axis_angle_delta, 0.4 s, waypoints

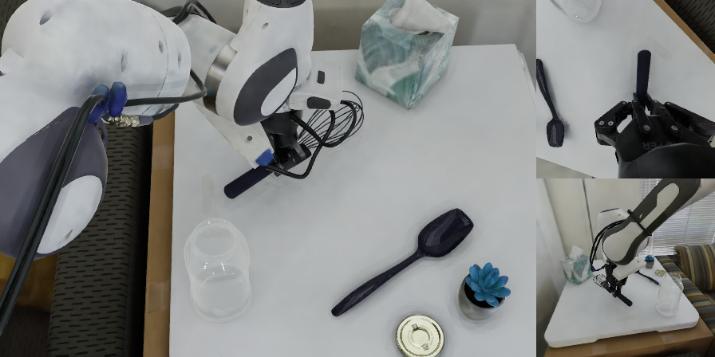R 692 212 44, -1 0 -100, -2 100 0, 22. Camera 272 -341 1002, 34 46 -82, 81 -59 0

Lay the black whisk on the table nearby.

position: 1.1 -0.1 -2.3; rotation: -0.31 -0.26 0.91 1.3; gripper: 0.0
